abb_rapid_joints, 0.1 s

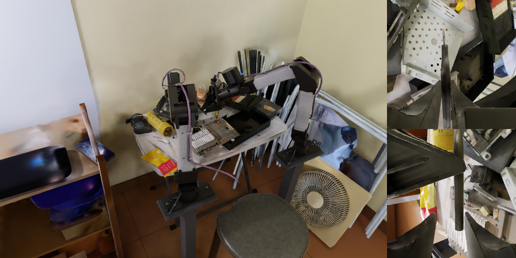R joints 35 95 60 2 -18 52, 330 36 147, 49 71 -51, 12 -63 -77, 32. L joints -18 100 70 -14 31 -43, 387 55 139, 44 -67 -60, 1 -66 75, 10. Camera -639 590 930, 69 -35 -63, -45 -89 0
T_ROB_R: MoveAbsJ [34.8,94.7,60.0,2.3,-17.5,52.2], vmax, fine, tool0;
T_ROB_R: g_MoveTo 31.6;
T_ROB_L: MoveAbsJ [-17.8,100.2,69.7,-13.6,30.6,-43.4], vmax, fine, tool0;
T_ROB_L: g_MoveTo 9.9;

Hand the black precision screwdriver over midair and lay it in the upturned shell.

T_ROB_R: MoveAbsJ [35.0,96.6,59.8,2.7,-17.2,52.4], vmax, fine, tool0;
T_ROB_R: g_MoveTo 0.0;
T_ROB_L: MoveAbsJ [-17.8,99.8,69.6,-13.4,30.5,-43.6], vmax, fine, tool0;
T_ROB_L: g_MoveTo 0.0;
